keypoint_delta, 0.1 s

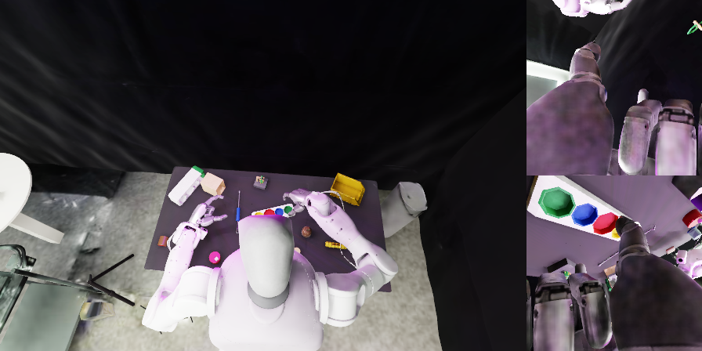R 115 1239 530, -30 95 -7, 22 0 -98, 70, tips -53 -56 200, -52 -141 201, -25 -78 97, -4 -80 91, 14 -85 82. L -202 1180 500, 96 16 22, -21 -11 97, 79, tips -53 59 195, -55 153 195, -22 83 95, -3 85 90, 15 90 78. Camera 1357, -1 87 50, 100 1 0

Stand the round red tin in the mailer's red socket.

R500500500499500505501500496t500500500i500500500 L479477488491567489460593480t500500500i500500500
